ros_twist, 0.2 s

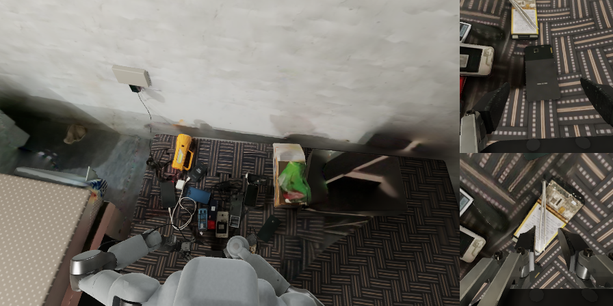R 259 -106 73, 9 -17 -98, -76 -65 4, 29. L 219 119 49, -4 -77 -64, -99 -5 12, 81. Camera 53 -10 1587, 44 2 -90, 10 -100 2

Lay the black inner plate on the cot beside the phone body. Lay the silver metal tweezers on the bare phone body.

finished: true
